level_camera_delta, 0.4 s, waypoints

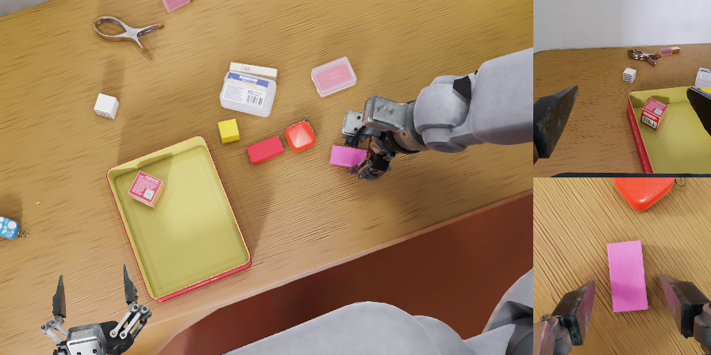R 150 1271 345, -34 94 6, 16 0 99, 58. L -244 1076 120, -17 26 95, 98 -1 18, 88. Camera 1299, 0 97 23, 100 0 0

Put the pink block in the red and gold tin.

R496511500500500500501
